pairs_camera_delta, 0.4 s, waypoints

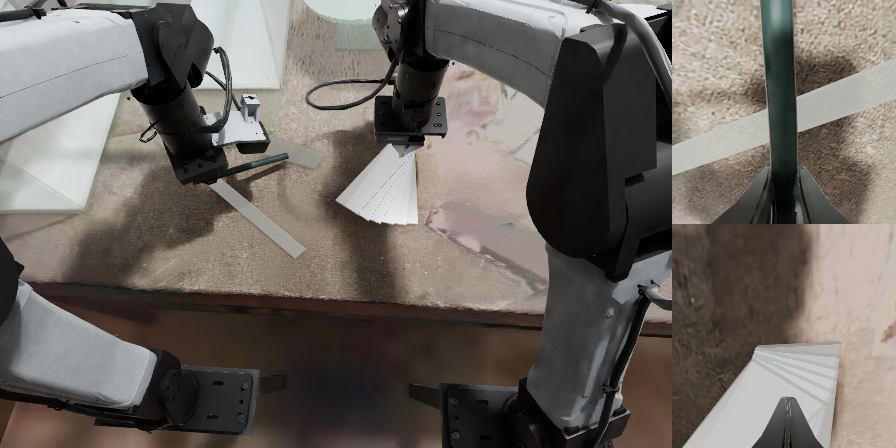R 109 -125 583, 2 38 92, 100 3 -4, 0. L -197 -78 542, -6 36 93, 43 85 -30, 12. Camera 525, -3 -39 -92

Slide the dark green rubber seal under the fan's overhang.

R: position x=+1 y=+6 z=+3 rotation rx=-0.9 ry=+0.3 rz=-0.1 | L: position x=+50 y=-34 z=+7 rotation rx=-1.0 ry=+15.0 rz=+28.1 grip=-12
